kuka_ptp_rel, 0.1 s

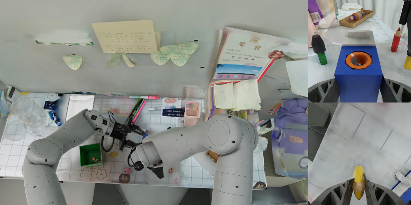R joints 14 -84 -50 -106 59 37 21, 291 -10 55, 0 0 -100, 89 46 0, 15. L joints 24 -59 27 -53 -67 -34 -58, 396 29 61, -18 -89 -43, -98 20 0, 44. Camera 66 -32 1227, 41 2 -91, 4 -100 -1

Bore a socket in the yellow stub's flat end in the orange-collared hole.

R: PTP_REL {A1 -0.39, A2 -0.13, A3 -0.12, A4 0.34, A5 -0.12, A6 -0.06, A7 -0.13}
R: GRIP(0.0)
L: GRIP(30.0)
